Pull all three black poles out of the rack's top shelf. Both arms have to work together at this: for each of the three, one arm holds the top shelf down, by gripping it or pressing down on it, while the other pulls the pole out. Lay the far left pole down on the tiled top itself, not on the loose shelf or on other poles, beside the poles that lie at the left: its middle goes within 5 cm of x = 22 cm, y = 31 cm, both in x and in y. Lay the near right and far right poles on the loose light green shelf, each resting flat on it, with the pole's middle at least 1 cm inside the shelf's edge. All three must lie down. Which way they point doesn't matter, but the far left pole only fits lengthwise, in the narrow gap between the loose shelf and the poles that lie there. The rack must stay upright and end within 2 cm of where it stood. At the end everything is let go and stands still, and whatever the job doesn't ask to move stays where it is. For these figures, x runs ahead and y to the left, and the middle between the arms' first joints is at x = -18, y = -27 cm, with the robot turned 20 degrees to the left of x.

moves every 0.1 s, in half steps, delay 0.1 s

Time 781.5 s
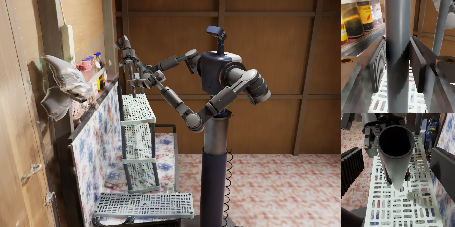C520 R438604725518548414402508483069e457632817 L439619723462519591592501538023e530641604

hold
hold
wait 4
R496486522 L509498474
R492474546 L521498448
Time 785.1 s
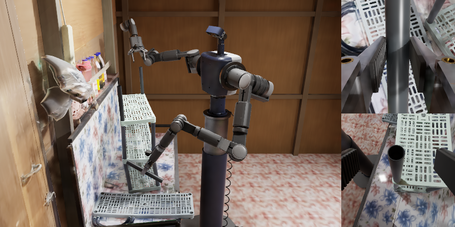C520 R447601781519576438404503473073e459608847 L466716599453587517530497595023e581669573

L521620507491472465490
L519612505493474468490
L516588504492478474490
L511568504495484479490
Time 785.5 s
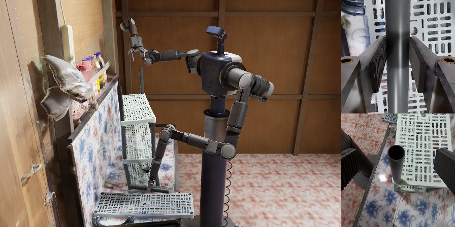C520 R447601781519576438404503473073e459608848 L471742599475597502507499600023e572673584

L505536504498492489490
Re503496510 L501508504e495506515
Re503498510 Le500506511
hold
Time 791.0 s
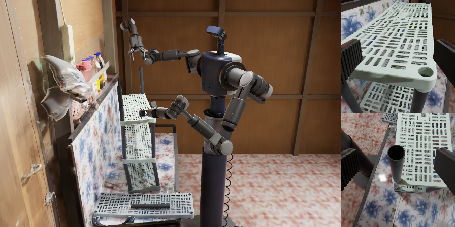C520 R447601781519576438404503473073e459608849 L467640646460526588591500542072e564665582

L465492632492508497500e428494576
L459502632489506496500
L460508634489506496500
L461510633487504495500
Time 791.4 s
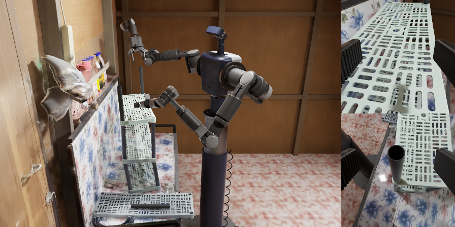C520 R447601781519576438404503473073e459608849 L458640672465533588593500538072e550663595

L461512633487504495500
L460510630487504495500
R503522491 L462512629488506493500
R506544483 L462512622487504495500
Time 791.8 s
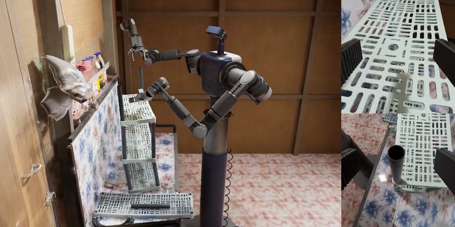C520 R447601780519576438404502473073e459609849 L448644699468543584593499536072e538656609

R509558482 L470518602491502497500
R509562482 L477528583e473464522
R509560482 L483532564e483472500
R511556483 L488542540
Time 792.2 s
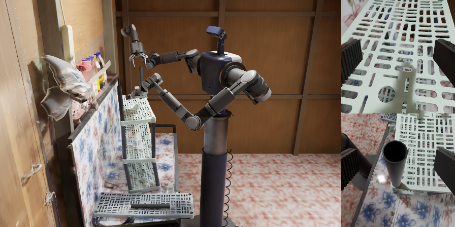C520 R449612776519576438404502473073e461617851 L442649720470547583594499535072e530649619

R507534492 L494524521
R503512499 L499506508e496492499
Le496490494
L501504498
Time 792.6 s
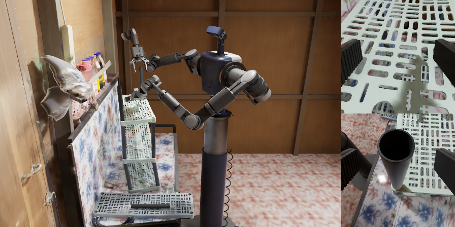C520 R450618774520576438404503473073e462622852 L440652724470548582594499535072e529648619

hold
hold
hold
R500500500501500498460 L500508500
R500500500501500498460 L500516500
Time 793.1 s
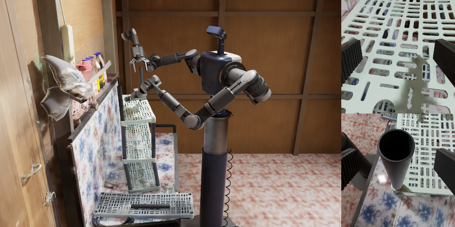C520 R450618774520576438404503473068e462622852 L440652723470548582594499535072e529647618

R500500500500500500460 L500516500e496486475
R499500502500500500460 L501514498e494480468
R500500500500500500475 L500516494
R500500500500500500478 L499508497
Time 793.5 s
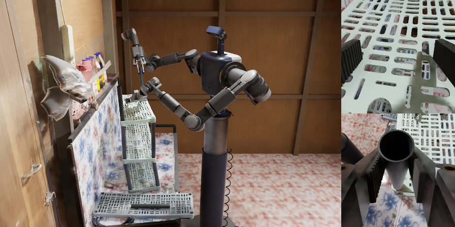C520 R450618774520576438404503474023e462622852 L441655724470548583594498535072e529646615

R500500500500500500478 L501508498
R500500500500500500478 L501508498e495482479
Le494480481
L498506495
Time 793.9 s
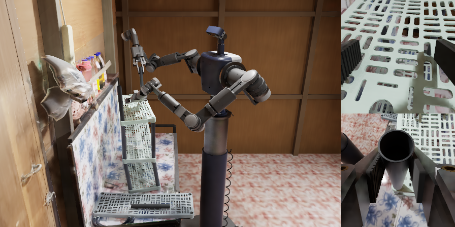C520 R450618775520576438404503474023e462622852 L440655724470547583594498535073e529645613

hold
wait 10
R500490500
R500480500
R498476499
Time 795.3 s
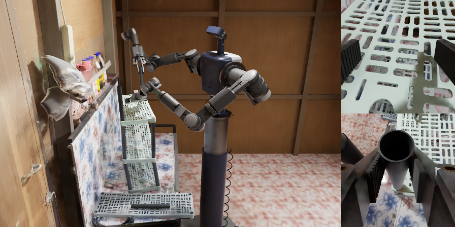C520 R450616775520576438404503474023e462621851 L440655724470547583594498535074e529644612

R498474499 Le496484488
R499468497 Le495482485
R499464497 L499504496
R496448494498500499490 L500474494
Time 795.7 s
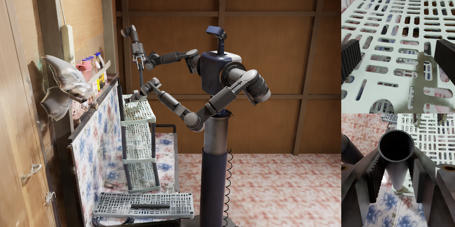C520 R449611775520576438404503474023e460616849 L440655724470547583594499535074e528642610

R493432491 L500444489
R478458450486504497490 L497414490509500505500
R462488412475508493490 L493396495518498509500
R454516396474510491490 L490394498526496511500
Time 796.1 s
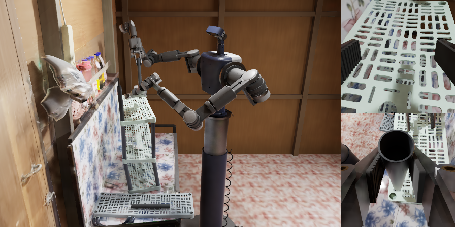C520 R446601767519571432403503476023e458612843 L440644722469545584594499535074e528639609

R454528392472510490490 L489392500531496515500
R460528392474508489490 L493408502529496513500
R470526396479508488490 L495426502524496509500
R490512403486504493490 L499462504513498505500
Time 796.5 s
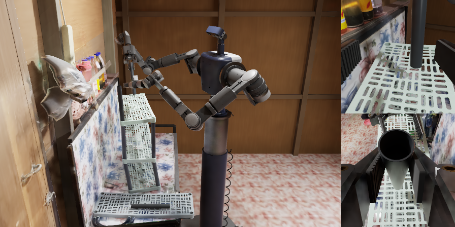C520 R436605744518555418402506483023e458624835 L438623721463524590592501538074e529642608

R508502414491502497490 L501490503
R519494428 Le497484480
R525492441e496506452 Le496480475
R516494467e497502467
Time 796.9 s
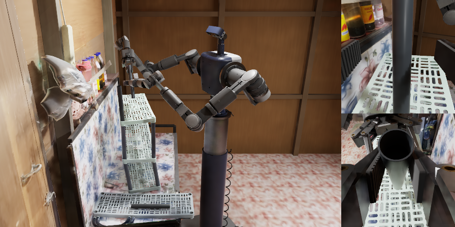C520 R436605728517549414401508485023e458630826 L438619722462519591592501539074e530643607

R508496490
hold
hold
hold
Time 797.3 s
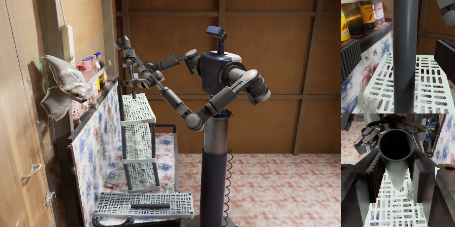C520 R438604724518548414402508484023e457630822 L438619722462519591592501539074e530642606

hold
hold
L508500503500500500460
L512500507500500500460
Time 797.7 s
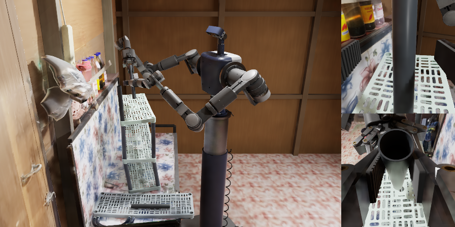C520 R438604724518548414402508484023e457630822 L438619722462519591592501538069e530641605

L509500505500500500460
L504502501500500500460
L501500498500500500473
L500500500500500500477
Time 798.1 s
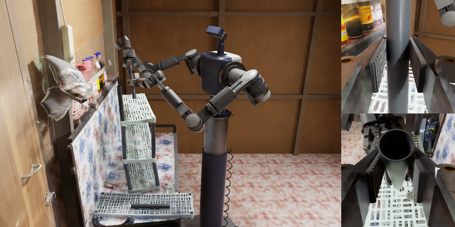C520 R438604724518548414402508484023e457630822 L439619723462519591592501539023e530642605

L500500500500500500477
R500500500500500500540 L500500500500500500477
R500500500500500500540
R500500500500500500540
R500500500500500500529
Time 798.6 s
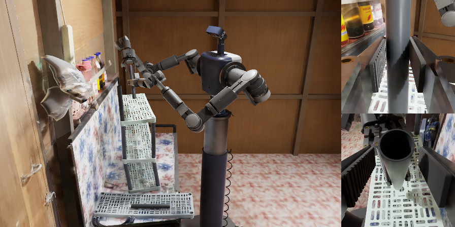C520 R438604724518548414402508484053e457630822 L439619723462519591592501539023e530642605

R500500500500500500514
R500500500500500500508
hold
hold
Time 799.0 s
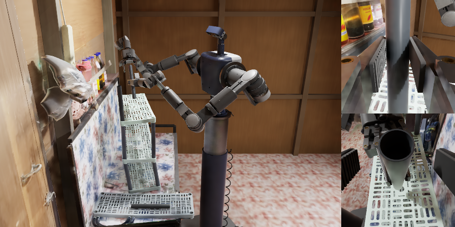C520 R438604724518548414402508484073e457630822 L439619723462519591592501539023e530642604

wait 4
R494486523 L509500474
R489472547 L522500446
R492490510512500502500 L529502415
R500514464523500506500 L533502397
R510522438525500507500 L539502380
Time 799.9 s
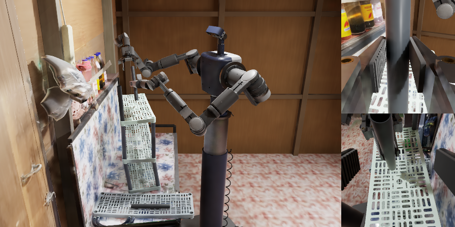C520 R436603728516554417401508485073e456624823 L445619710463519591593501538023e535644596

R515524429523500506500 L542500371
R516528425523498506500 L542502366e560526439
R516530425524498504500 L542502366e561526448
R518528426524498504500 L542498366
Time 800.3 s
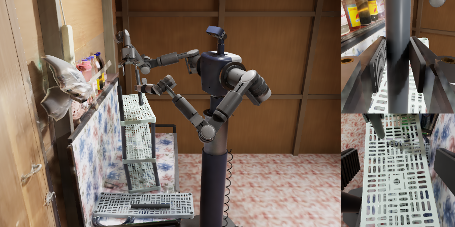C520 R438609714513569429401506487073e454616810 L455618684463519591593501538023e547648581

R518528426523498506500 L542502366
R516530425523500506500 L542502366
R516532425521500506500 L542502366e557506461
R516538431518498504500 L533520367495494496490e556510467
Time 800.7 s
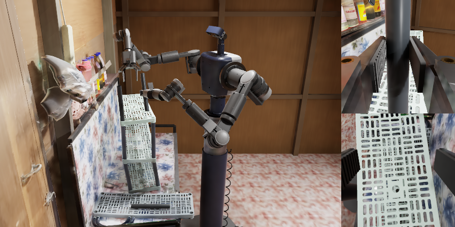C520 R440617699510581443401505489073e456607795 L465618657463519591593501538023e560649569

R514544437516498504500 L523534370493488495490
R511550445514498503500 L503570391489482490490
R511554451510498502500 L484600407484476486490
R509560458506500500500 L475616427480472484490
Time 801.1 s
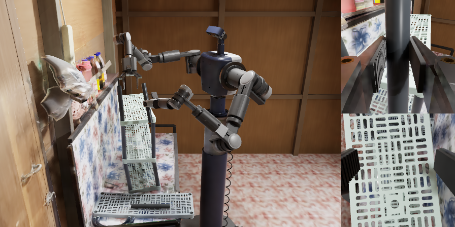C520 R442627686508587452401503489073e459604784 L468628632455527585588499547023e572651562

R508562465 L469622438479472482490e530526505
R506566472 L469624444479474482490e519530513
R503568474 L467620450479472482490
R502564475 L475626453480472480490
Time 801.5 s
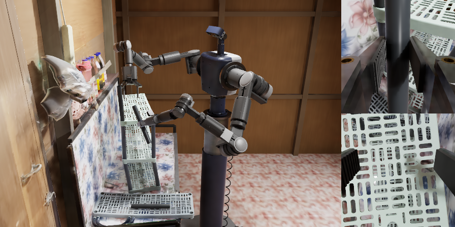C520 R442640679508588454401503490073e461610779 L460654618443546568575497566023e579655562

R504560478 L481630459480472480490
R504536489 L488634468479470475490e502538529
R503512497 L496636475480470472490e493542538
L505634493483472471490
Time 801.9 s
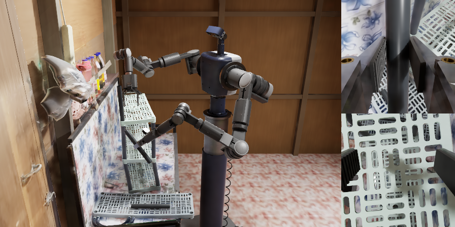C520 R443649676508588454401504490073e462615778 L456682608439565544557497582023e581661565

L514636503482470468490
L524632515484470467490
L532630529487472466490
L538628535488472464490e468546578
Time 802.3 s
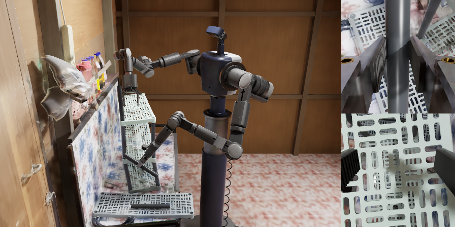C520 R443649675508588454401504490073e462615778 L460710607450584521534497594023e577668575

L543626541488472464490e464544587
L537614545493474468490
L536608543492476469490
L530586530492480474490
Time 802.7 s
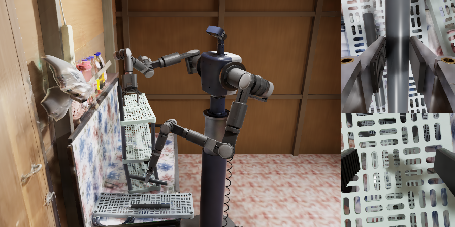C520 R443649675508588454401504489073e462615778 L468736613470595505511499599023e570675589

L522566527496486482490
L510534514497492490490
L504508508
hold
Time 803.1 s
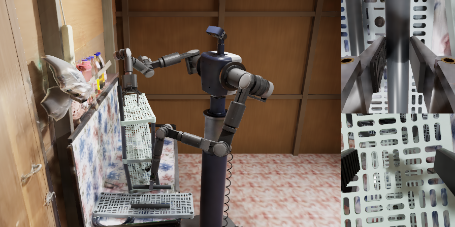C520 R443649675508588454401504489073e462615778 L473749617482598499502501600023e566677597

hold
hold
L500524500
L500550500
L503562499
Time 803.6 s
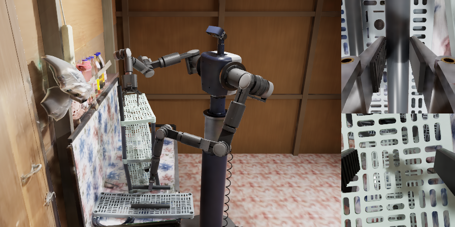C520 R443649675508588454401504489073e462615778 L472751617481598499502502600023e566678598

L504570499
L504558499
L504542501
L502528501
